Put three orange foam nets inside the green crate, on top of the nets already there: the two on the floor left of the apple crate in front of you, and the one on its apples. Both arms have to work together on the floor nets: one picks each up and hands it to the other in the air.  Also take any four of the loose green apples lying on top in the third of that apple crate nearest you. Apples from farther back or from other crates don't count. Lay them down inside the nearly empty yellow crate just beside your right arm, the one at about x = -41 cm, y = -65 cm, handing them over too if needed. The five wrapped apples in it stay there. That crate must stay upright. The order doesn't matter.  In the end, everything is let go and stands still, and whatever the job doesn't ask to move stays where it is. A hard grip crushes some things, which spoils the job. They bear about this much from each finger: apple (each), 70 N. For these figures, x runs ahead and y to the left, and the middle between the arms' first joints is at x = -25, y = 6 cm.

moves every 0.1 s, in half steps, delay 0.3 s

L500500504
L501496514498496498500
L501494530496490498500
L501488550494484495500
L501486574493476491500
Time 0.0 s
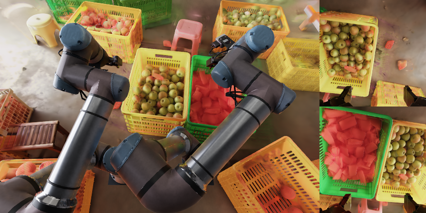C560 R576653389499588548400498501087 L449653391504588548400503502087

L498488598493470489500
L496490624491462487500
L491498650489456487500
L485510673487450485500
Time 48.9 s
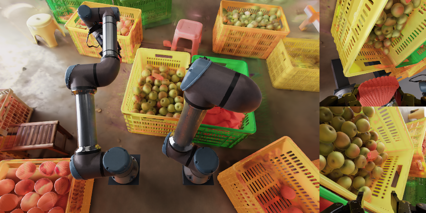C560 R554724447459567562466426558048 L442705451554549432583456534061

R270442532509438511500
R203422515513422515500
R270440506511442513500
R210420484512428517500
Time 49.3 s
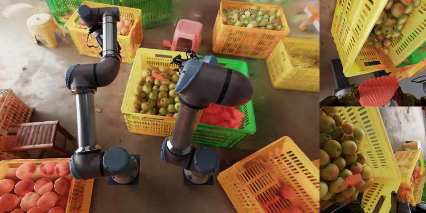C560 R522716455438562548454421541048 L442705451554549432583456534061

R279440483509446515500
R241426461510436517500
R306444467507452513500
R295440454507450515500
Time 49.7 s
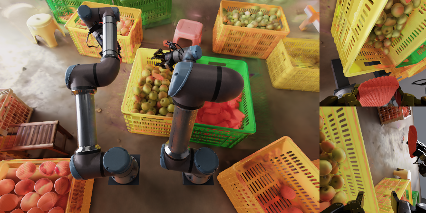C560 R490707455423555532450417524048 L442705451554549432583456534061

R330448455507458513500
R375462466505470511500
R420476476503482506500
R457488488502490504500
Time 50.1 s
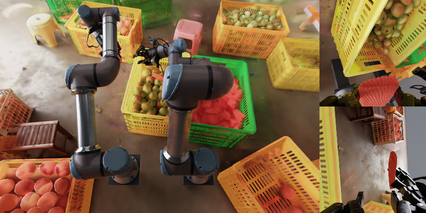C560 R465700451415550516451413510048 L442705451554549432583456534061

R480496494
R490500499
R496502502
hold
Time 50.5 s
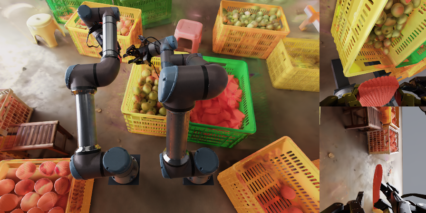C560 R456697448412547510453412505048 L442705451554549432583456534061

hold
hold
R486510503
R447530509
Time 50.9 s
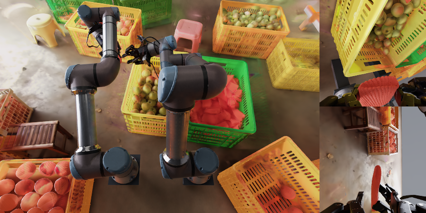C560 R455697448412547509454412505048 L442705451554549432583456534061

R408550511
R399554510
R417544506
R445528503
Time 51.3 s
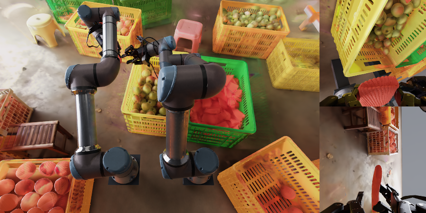C560 R451699448412547509454412505048 L442705451554549432583456534061

R470516501
R486508501
R494504499
hold
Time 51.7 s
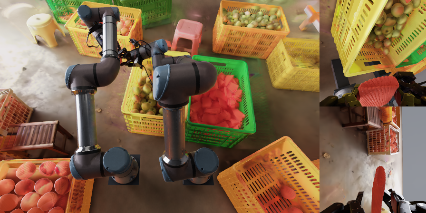C560 R442704449412547509454412505048 L442705451554549432583456534061

hold
hold
R502500500500500500460
R502500500500500500460
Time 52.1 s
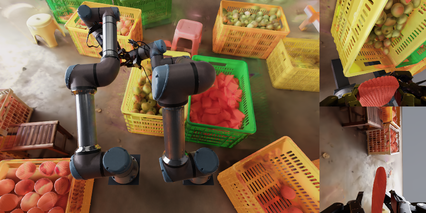C560 R441704449412547509454412505048 L442705451554549432583456534061

R502500500500500500460
hold
R500500500500500500466
R500500500500500500481
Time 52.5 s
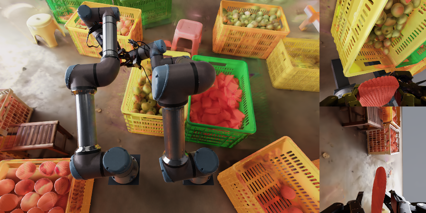C560 R441704449412547509454412505035 L442705451554549432583456534061

R500500500500500500483
R500500500498500500483
R502500500498500500483
hold
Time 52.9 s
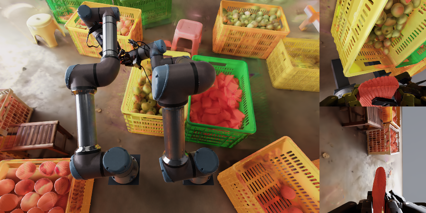C560 R441704449412547509454412505018 L442705451554549432583456534061

hold
hold
hold
L498500500500500500527
L498500500500500500527
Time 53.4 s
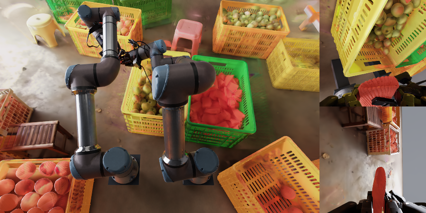C560 R441704449412547509454412505018 L443705451554549432583456534061

L498500500500500500527
L498500500500500500527
L498500500500500500520
L498502498500500500506
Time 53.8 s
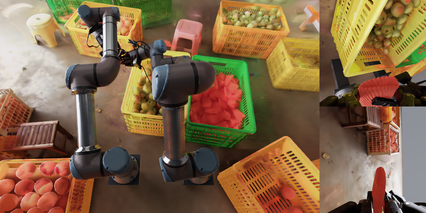C560 R441705449412547508453412505018 L443705451554549432583456534067

L500502500
L500502500
hold
hold
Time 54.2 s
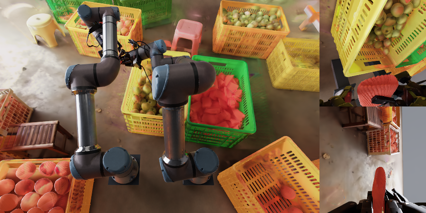C560 R441705449412547508453412506018 L442705451554549432583456534087

hold
R515502510500504498490
R561514532500514496490
R633530563497528492490
R720550594495546487490
R695544581495540487490
R764558592493552485490
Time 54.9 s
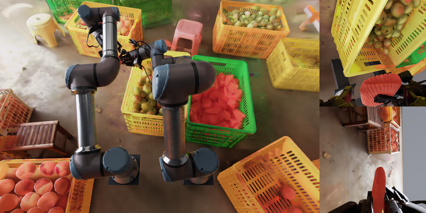C560 R445706451413548511453412507018 L442705451554549432583456534087

R705544566495540487490
R783560570491556485490
R722546548493544489490
R805564544489560485490
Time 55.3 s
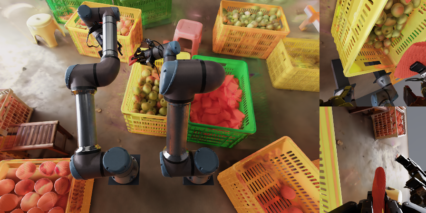C560 R472712462419553526450415518017 L442705451554549432583456534087

R738550527491548489490
R820564513487564485490
R749550504489550489490
R824564479485566487490
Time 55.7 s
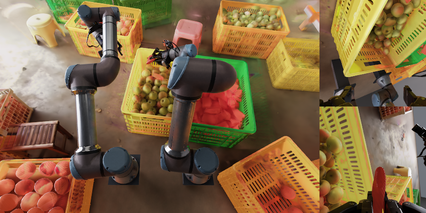C560 R504718469430558541451419532017 L442705451554549432583456534087

R749548478489550489490
R811560446485566489490
R736546451489550491490
R787556419485564490490
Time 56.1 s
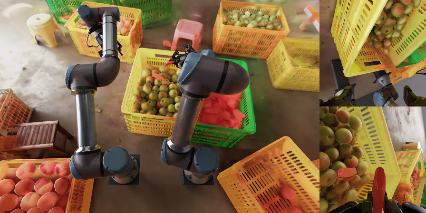C560 R538725469444564553457423547017 L442705451554549432583456534087

R716542433489548493490
R753550400485558490490
R689538420489544493490
R711544394487552493490
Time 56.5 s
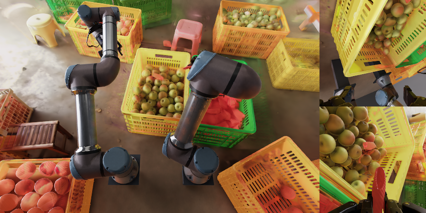C560 R570731462461569561466428560017 L442705451554549432583456534087

R711544380487554493490
R701542375486554495490
R661534391488544495490
R608522422492530497490
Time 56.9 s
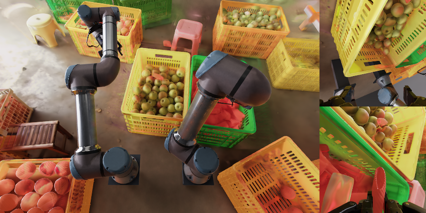C560 R596737451476573564478432570018 L442705451554549432583456534087

R563514452496518498490
R533506473498510500490
R515504487
R507502493
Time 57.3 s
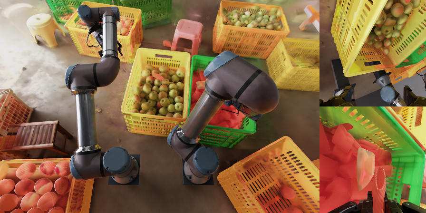C560 R614740439489576564489435575017 L443705451554549432583456534087

R504500496
R502500498
hold
hold
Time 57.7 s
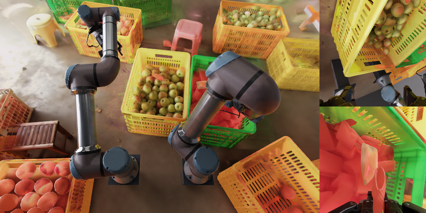C560 R616741438490576564491436576017 L443705451554549432583456534087

hold
R510514505498502500490
R535548513496508498490
R566594521494516497490
R590638527494524497490
R598660526494526497490
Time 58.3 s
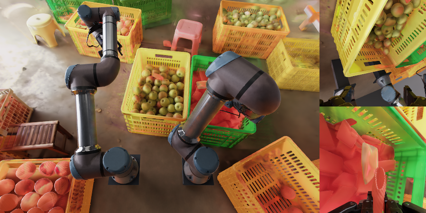C560 R617741438491577563491436576017 L443705451554549432583456534087

R587646518496524498490
R561608512496518498490
R536568505498512498490
R518538502498506500490
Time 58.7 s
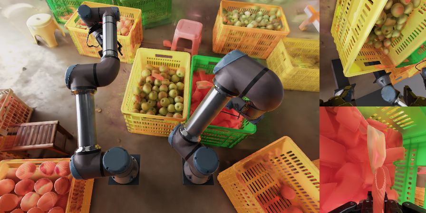C560 R628757441497578562498438578017 L443705451554549432583456534087

R508520501
R504510500
R502506500
hold
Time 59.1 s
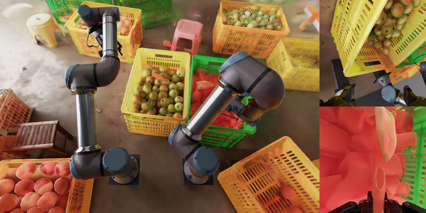C560 R632765441501579561501439579017 L443705451554549432583456534087

hold
hold
R500498500500500500522
R500498500500500500522
